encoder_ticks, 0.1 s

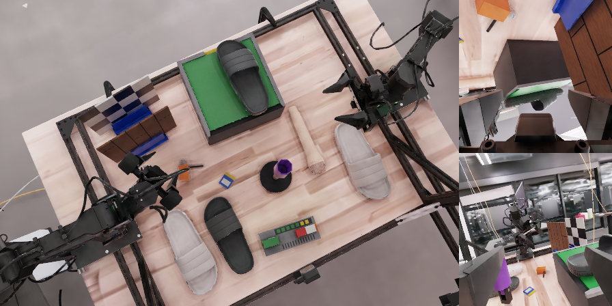R joints 26 0 1 15 38 3, 9 -233 260, 22 96 20, 96 -17 -21, 80. L joints 0 33 25 -31 -26 -2, 78 238 173, 45 -70 -56, 89 37 25, 80. Camera -164 170 1386, 16 -9 -98, -45 -89 1
2343,2050,2055,2215,2477,2083,80,2054,2423,2331,1697,1753,2026,80

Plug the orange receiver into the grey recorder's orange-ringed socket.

2343,2050,2055,2215,2477,2083,80,2088,2562,2423,1597,1778,2103,80
